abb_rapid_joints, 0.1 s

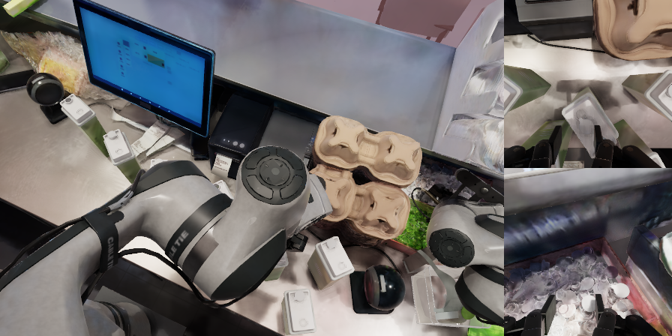R joints 112 -61 -113 -133 -140 122 112, 623 -316 69, 70 -26 -67, -36 -93 -1, 47. L joints 1 -39 -44 -158 -28 128 -18, 288 75 231, 9 1 -100, -1 -100 -1, 40. Camera 105 27 906, 41 18 -89, 41 -91 0
T_ROB_R: MoveAbsJ [111.8,-61.2,-113.0,-133.4,-140.0,121.6,111.5], vmax, fine, tool0;
T_ROB_R: g_MoveTo 47.5;
T_ROB_L: MoveAbsJ [1.0,-38.8,-43.5,-157.7,-28.4,127.8,-18.4], vmax, fine, tool0;
T_ROB_L: g_MoveTo 40.4;

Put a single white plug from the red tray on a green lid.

T_ROB_R: MoveAbsJ [111.3,-60.5,-112.3,-133.8,-138.2,120.2,111.6], vmax, fine, tool0;
T_ROB_R: g_MoveTo 46.9;
T_ROB_L: MoveAbsJ [1.2,-37.7,-44.7,-157.4,-29.2,129.7,-19.9], vmax, fine, tool0;
T_ROB_L: g_MoveTo 40.2;
